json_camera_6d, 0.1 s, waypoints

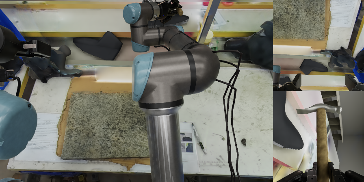R 201 -397 995, 73 -31 61, 31 -66 -69, 25. L -280 -94 544, 1 1 100, -100 2 1, 87. Camera 859, 0 -52 -85
{"right": {"position": [0.201, -0.397, 0.995], "rotation": [-0.614, -0.690, 0.384, 0.306, -0.656, -0.690], "gripper": 0.025}, "left": {"position": [-0.280, -0.094, 0.544], "rotation": [0.018, 1.000, -0.008, -1.000, 0.018, 0.013], "gripper": 0.087}}

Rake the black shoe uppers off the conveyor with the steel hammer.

{"right": {"position": [0.199, -0.393, 1.003], "rotation": [-0.619, -0.686, 0.382, 0.304, -0.658, -0.690], "gripper": 0.000}, "left": {"position": [-0.280, -0.094, 0.544], "rotation": [0.018, 1.000, -0.008, -1.000, 0.018, 0.013], "gripper": 0.087}}
